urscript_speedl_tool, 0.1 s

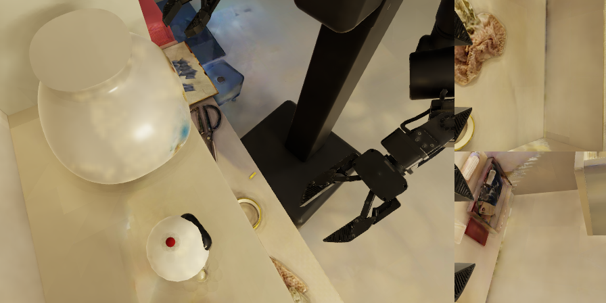R -144 515 623, -56 31 -77, -81 -1 58, 66. L 145 527 129, -69 60 -40, -49 2 87, 66. Camera 719, -2 89 46, 100 3 0

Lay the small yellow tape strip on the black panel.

speedl(in_tool([-0.147, 0.080, -0.045, 0.65, -0.49, -0.38]), a=5) # right
rq_move(191) # right
speedl(in_tool([-0.123, 0.173, 0.104, 0.36, -0.33, -0.27]), a=5) # left
rq_move(191) # left
